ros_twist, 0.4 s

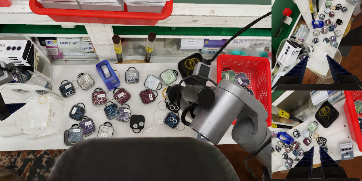R 277 -154 113, 32 11 -94, -35 -91 -23, 22. L 278 292 224, 22 -40 -89, -90 -43 -3, 67. Camera 148 -20 887, 19 0 -98, -2 -100 0

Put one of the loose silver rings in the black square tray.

right_twist: {linear: {x: -0.092, y: 0.111, z: -0.034}, angular: {x: 0.06, y: 0.49, z: -1.20}}
right_gripper: {position: 0.022}
left_twist: {linear: {x: -0.014, y: 0.015, z: -0.003}, angular: {x: 0.08, y: 0.07, z: -0.12}}
left_gripper: {position: 0.066}
